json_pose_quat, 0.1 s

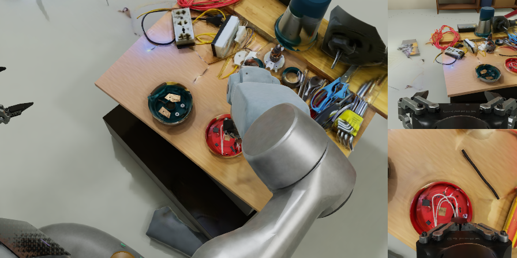R 535 -82 12, 0 0 -100, 52 -86 0, 1. L 305 339 233, 79 -21 -58, -27 -96 -2, 104. Camera 154 -204 1098, 30 20 -93, 56 -83 0
{"right": {"position": [0.535, -0.082, 0.012], "rotation": [0.002, 0.963, 0.269, 0.001], "gripper": 0.001}, "left": {"position": [0.305, 0.339, 0.233], "rotation": [0.054, 0.881, -0.123, 0.454], "gripper": 0.104}}

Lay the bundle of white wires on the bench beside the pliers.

{"right": {"position": [0.535, -0.083, 0.015], "gripper": 0.000}}
